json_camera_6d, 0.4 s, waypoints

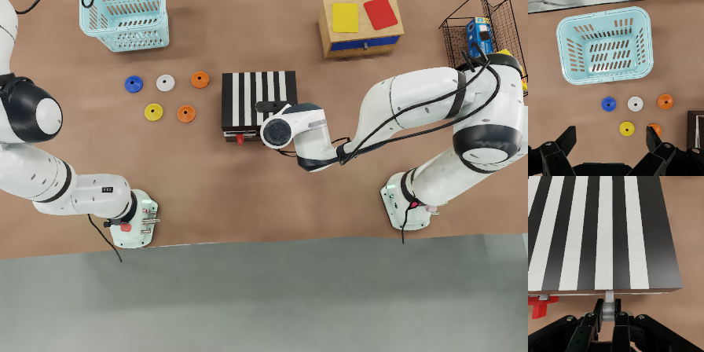R 38 -157 1122, 1 -13 99, 100 -2 -1, 18. L -492 -549 889, -3 18 98, 100 -1 3, 89. Camera 1217, -1 -20 -98
{"right": {"position": [0.038, -0.157, 1.122], "rotation": [-0.024, -0.991, -0.132, 1.000, -0.023, -0.009], "gripper": 0.018}, "left": {"position": [-0.492, -0.549, 0.889], "rotation": [-0.012, -0.985, 0.175, 1.000, -0.007, 0.027], "gripper": 0.089}}

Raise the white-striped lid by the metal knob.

{"right": {"position": [0.036, -0.207, 1.054], "rotation": [-0.038, -0.988, -0.151, 0.999, -0.038, -0.007], "gripper": 0.000}, "left": {"position": [-0.463, -0.503, 0.917], "rotation": [0.136, -0.976, 0.169, 0.991, 0.136, -0.011], "gripper": 0.089}}
